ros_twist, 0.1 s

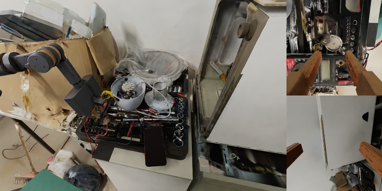R 213 -493 445, 97 2 -25, -25 1 -97, 72. L 408 375 74, 4 -24 -97, -98 -19 0, 30. Base. Head 24 44. Camera 141 23 506, 66 33 -67, 39 -92 -7

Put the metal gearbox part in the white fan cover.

right_twist: {linear: {x: 0.000, y: 0.000, z: 0.000}, angular: {x: 0.00, y: 0.00, z: 0.00}}
right_gripper: {position: 0.072}
left_twist: {linear: {x: 0.004, y: -0.009, z: -0.059}, angular: {x: 0.00, y: 0.00, z: 0.00}}
left_gripper: {position: 0.048}
cmd_vel: {linear: {x: 0.000, y: 0.000}, angular: {z: 0.00}}
head: {pan: 0.00, tilt: 0.00}
